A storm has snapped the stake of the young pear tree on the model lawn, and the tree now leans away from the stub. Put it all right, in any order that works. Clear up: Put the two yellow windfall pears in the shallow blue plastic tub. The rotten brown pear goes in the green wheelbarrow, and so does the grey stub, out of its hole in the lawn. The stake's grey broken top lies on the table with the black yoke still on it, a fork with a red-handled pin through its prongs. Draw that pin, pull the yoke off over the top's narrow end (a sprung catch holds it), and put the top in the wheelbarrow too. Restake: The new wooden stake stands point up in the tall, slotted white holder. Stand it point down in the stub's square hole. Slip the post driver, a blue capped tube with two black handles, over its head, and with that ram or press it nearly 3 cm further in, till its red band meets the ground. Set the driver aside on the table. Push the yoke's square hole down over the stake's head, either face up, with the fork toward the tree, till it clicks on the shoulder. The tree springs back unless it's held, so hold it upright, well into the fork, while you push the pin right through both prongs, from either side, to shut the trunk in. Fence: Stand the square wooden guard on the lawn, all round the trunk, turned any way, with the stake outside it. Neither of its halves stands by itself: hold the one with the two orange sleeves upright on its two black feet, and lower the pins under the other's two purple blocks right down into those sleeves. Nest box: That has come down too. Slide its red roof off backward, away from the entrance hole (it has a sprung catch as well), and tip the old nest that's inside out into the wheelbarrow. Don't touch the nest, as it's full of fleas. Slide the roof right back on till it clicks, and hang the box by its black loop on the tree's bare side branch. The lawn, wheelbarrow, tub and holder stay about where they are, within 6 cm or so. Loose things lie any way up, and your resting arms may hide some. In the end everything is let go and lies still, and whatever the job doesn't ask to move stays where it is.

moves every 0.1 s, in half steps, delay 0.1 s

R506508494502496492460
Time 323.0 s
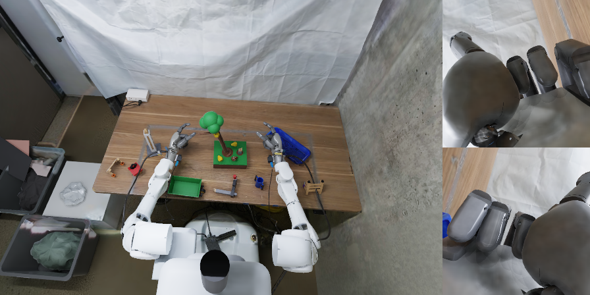C559 R556776445415484550458465416095e590762299 L463784448591490541466542584095e416762309

R513518487503492484460
R525528483507490476470
R529532480508488471489
R531536478506486470495
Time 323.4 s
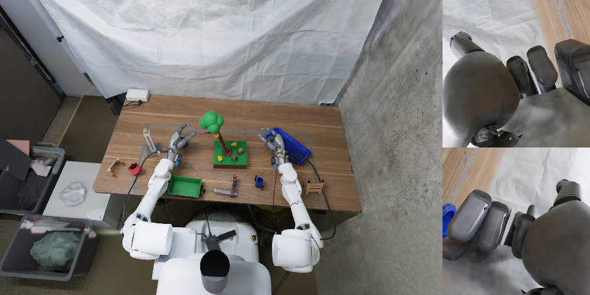C559 R559779442410493544459473413043e592761300 L463784448591490541466542584095e416762309

R533536478506486468500
R527534478508486467500
R519534479508486469500
R487534481508486469500
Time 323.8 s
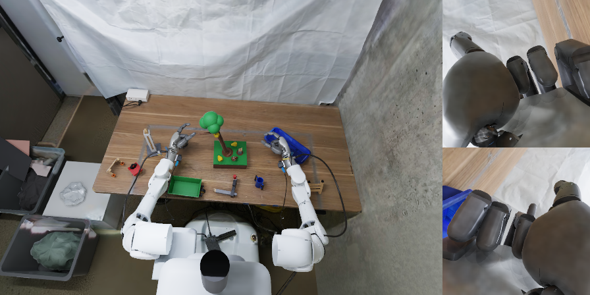C559 R564786437407511535464486408040e596757302 L463784448591490541466542584095e416762309

R463534480508488469500
R441530479508486471500
R437530480506486472500
R455518487505490482500
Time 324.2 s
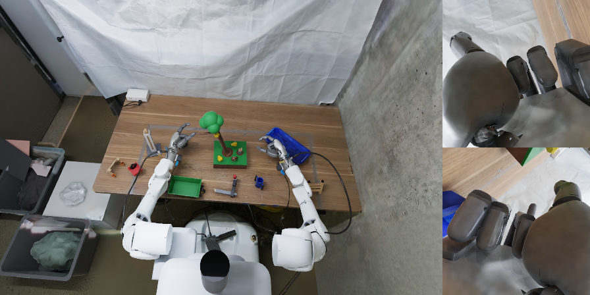C559 R556794433408529527471499404040e597756304 L463784448591490541466542584095e416762309

R463512488503492486500
R465516488503492484500
R463516488505492484500
R469516490503494488500
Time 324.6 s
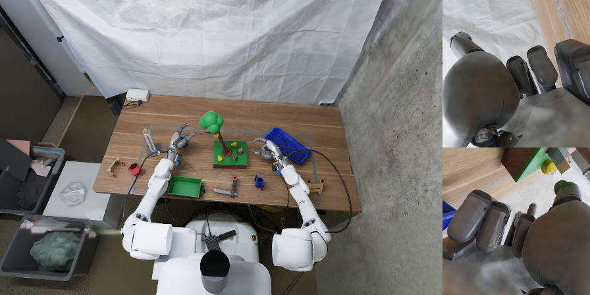C559 R548797431411539523477505403040e598756304 L463784448591490541466542584095e416762309

R482508495502496494500
R486504495502496494500
R486506497502498494500
R486506495502498494500
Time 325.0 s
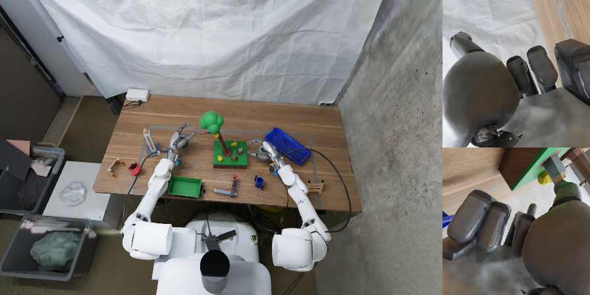C559 R544799429413544521480507402040e598756304 L463784448591490541466542584095e416762309

R486508495502496494500
R486510493502496494500
R486508495502498494500
R490504497
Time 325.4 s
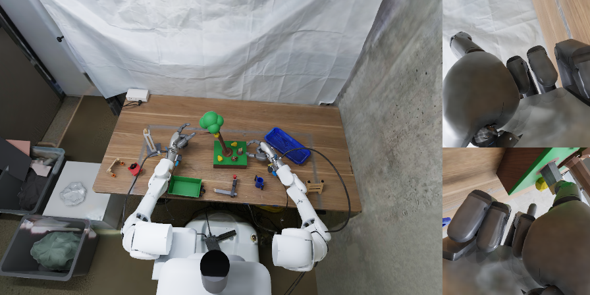C559 R542800429414547520482509402040e598756303 L463784448591490541466542584095e416762309

R494504496
R500504498
hold
hold
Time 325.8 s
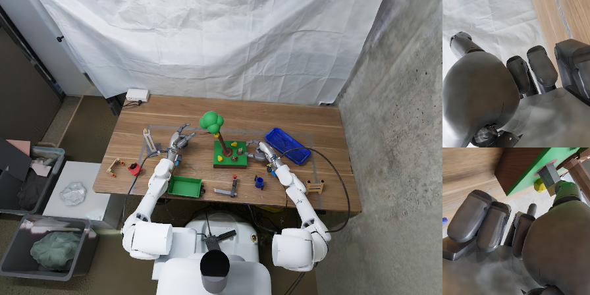C559 R541800428415548520483510402040e598756304 L463784448591490541466542584095e416762309

R492504502500492494500
R484506507499486490500
R489498511502490492500
R491494517502492492500
R493500514501488488500
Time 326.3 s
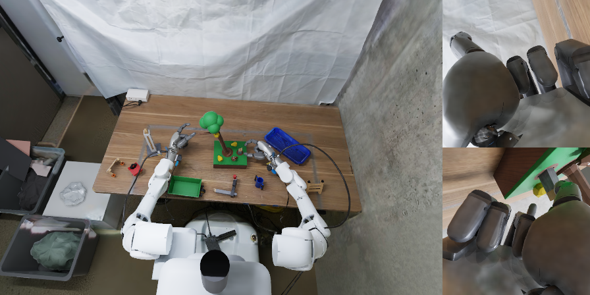C559 R539801429416553514490510401040e597754308 L463784448591490541466542584095e416762309

R493498516501486486500
R495494516501490490500
R497496516501492490500
R497502514499488486500
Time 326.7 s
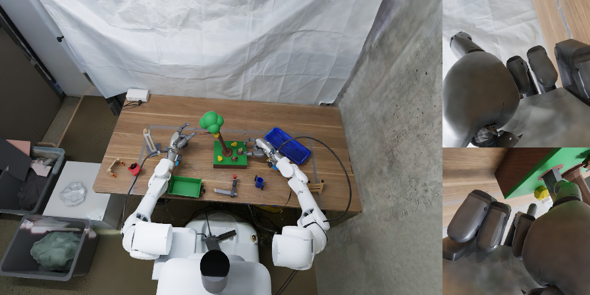C559 R539802431420560508498511401040e597752314 L463784448591490541466542584095e416762309

R497498510500492492500
R497490510
R496496502
hold
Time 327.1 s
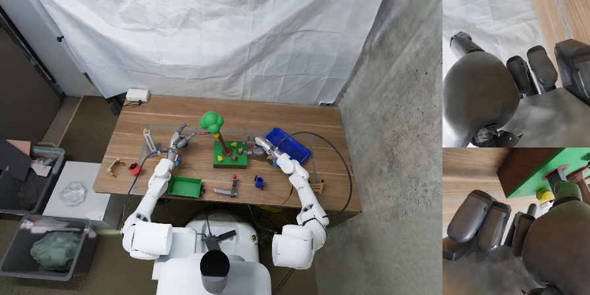C559 R539802433423564505503510401040e596750317 L463784448591490541466542584095e416762309

R498498500
R498498500
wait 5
R490506501
R480514501500498500500
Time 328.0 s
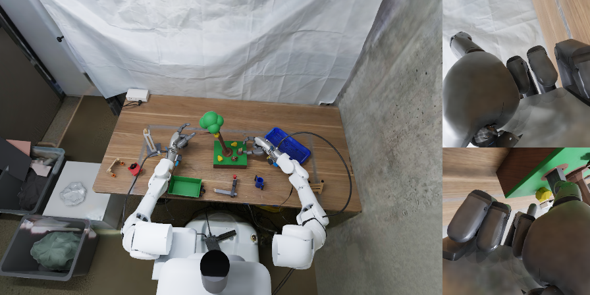C559 R538802433423564505503511401040e596750318 L463784448591490541466542584095e416762309

R474520501500496500500
R476518501
R480514503500498498500
R484512501
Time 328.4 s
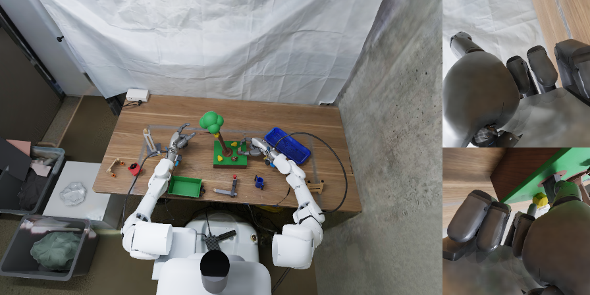C559 R534805433423563504504511401040e593750320 L463784448591490541466542584095e416762309

R482516501500496498500
R480518497
R478520497
R478522493
